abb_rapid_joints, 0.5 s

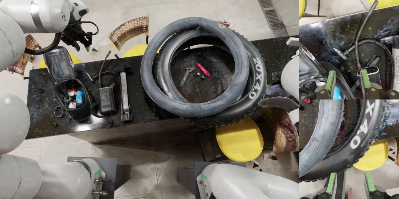R joints -12 -38 -11 -153 -4 124 -17, 356 -452 295, 17 0 -99, -1 -100 0, 44. L joints -4 5 7 -120 0 124 4, 549 328 215, -3 0 -100, 2 -100 0, 42. Camera 67 -5 907, 33 3 -94, 4 -100 -1
T_ROB_R: MoveAbsJ [-12.1,-38.1,-11.2,-152.9,-4.1,124.4,-17.0], vmax, fine, tool0;
T_ROB_R: g_MoveTo 44.4;
T_ROB_L: MoveAbsJ [-4.3,5.3,6.5,-120.5,-0.2,123.8,3.5], vmax, fine, tool0;
T_ROB_L: g_MoveTo 41.6;

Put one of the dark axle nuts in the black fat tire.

T_ROB_R: g_MoveTo 44.2;
T_ROB_L: MoveAbsJ [4.7,2.2,14.7,-131.7,-0.7,133.8,14.2], vmax, fine, tool0;
T_ROB_L: g_MoveTo 41.2;
